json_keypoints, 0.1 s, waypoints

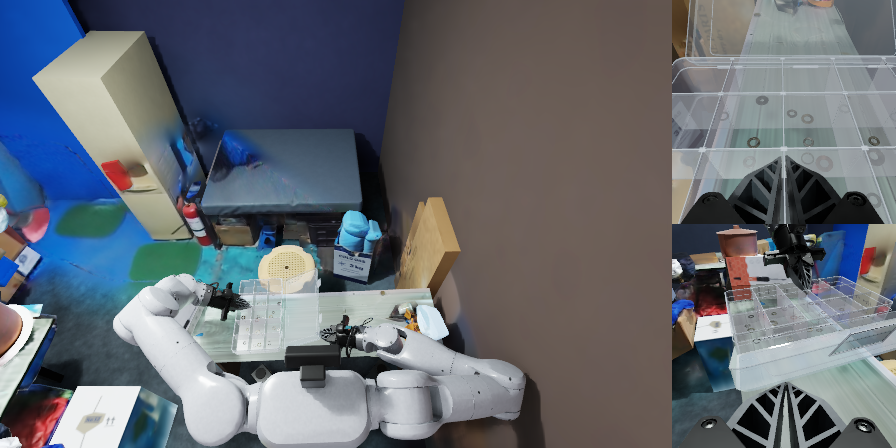R 265 -1 153, 28 88 -39, 95 -31 -2, 0. L 392 265 104, 3 -80 -60, -100 -4 0, 2. Camera -129 -26 1220, 64 -4 -77, -3 -100 2
{"right": {"points": [231.4, -106.4, 200.4, 255.5, 1.9, 153.7, 274.5, -4.3, 153.3]}, "left": {"points": [387.9, 360.6, 176.8, 380.8, 264.6, 104.3, 403.1, 265.5, 104.4]}}

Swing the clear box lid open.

{"right": {"points": [239.9, -31.1, 294.1, 257.8, 71.4, 233.5, 277.0, 66.1, 233.5]}, "left": {"points": [387.7, 360.5, 176.6, 381.2, 264.6, 104.1, 401.2, 265.2, 104.2]}}
